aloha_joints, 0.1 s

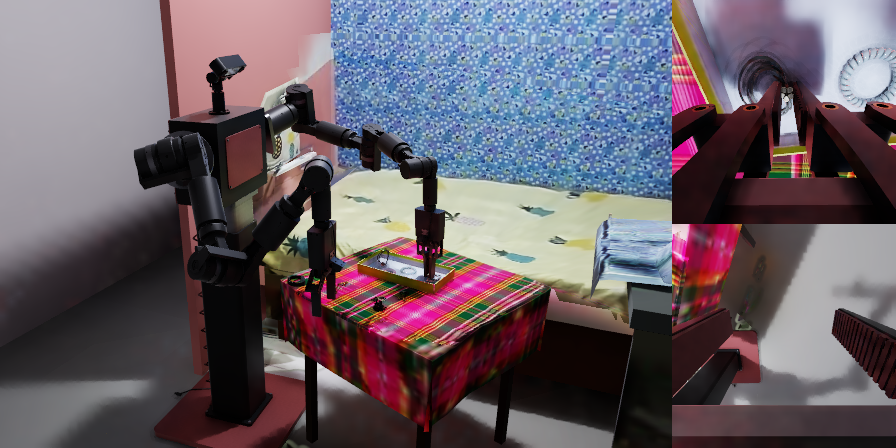R joints -69 60 125 -110 45 141 17, 451 -434 137, 2 0 -100, -1 -100 0, 86. L joints 2 87 -7 -24 -94 77 69, 611 114 20, 5 -2 -100, -91 41 -5, 11. Camera 930 -1681 847, -32 88 -34, 94 34 0
[0.031, 1.526, -0.114, -0.428, -1.643, 1.336, 1.211, 0.13, -1.204, 1.045, 2.181, -1.928, 0.790, 2.465, 0.291, 1.00]

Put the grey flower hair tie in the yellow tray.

[0.031, 1.522, -0.113, -0.440, -1.642, 1.337, 1.204, 0.29, -1.204, 1.045, 2.181, -1.928, 0.790, 2.465, 0.291, 1.00]
